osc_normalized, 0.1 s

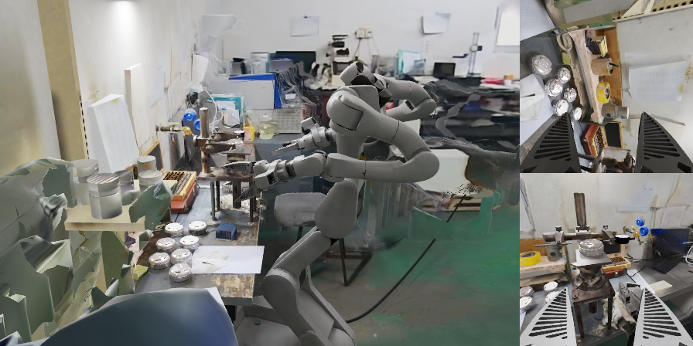R 365 -263 345, 93 -2 -37, -2 -100 1, 119. L 364 252 362, 94 -2 -35, 35 -3 94, 119. Camera -328 1662 974, 36 -87 -34, -92 -38 0

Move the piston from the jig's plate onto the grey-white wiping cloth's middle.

[0.031, 0.009, 0.005, 0.001, 0.002, 0.012, -0.64, 0.000, 0.000, 0.000, 0.000, 0.000, 0.000, -0.99]
